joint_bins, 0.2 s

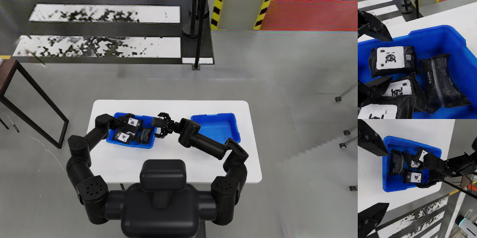R joints -52 -28 64 -108 -13 52 24, 520 67 215, 44 57 -69, 89 -20 40, 104. L joints -65 39 -92 -53 -10 -9 -27, 619 253 58, 47 -27 -84, -76 36 -54, 83. Camera -122 -49 1411, 50 -2 -87, 0 -100 2

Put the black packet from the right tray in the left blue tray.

128 128 128 128 128 128 128 255 125 136 129 113 128 134 123 207
